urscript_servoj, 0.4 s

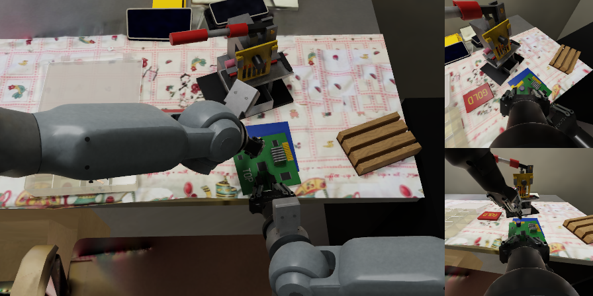R joints -4 46 -73 114 80 12 68, 500 -102 16, 84 5 -54, 4 -100 -2, 17. L joints 139 74 -87 -91 -131 21 -32, 556 -78 64, 40 -30 -86, -60 -80 0, 38. Camera 111 13 876, 47 -3 -88, -7 -100 0
servoj([-0.0667, 0.7978, -1.2735, 1.9975, 1.4002, 0.2126, 1.1841]) # right
rq_move(213) # right
servoj([2.4205, 1.2921, -1.5242, -1.5932, -2.2784, 0.3693, -0.5593]) # left
rq_move(160) # left

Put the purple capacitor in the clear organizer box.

servoj([-0.0782, 0.7985, -1.2805, 1.9886, 1.4022, 0.2136, 1.1836]) # right
rq_move(215) # right
servoj([2.4636, 1.3133, -1.5092, -1.5528, -2.2506, 0.3518, -0.5395]) # left
rq_move(159) # left
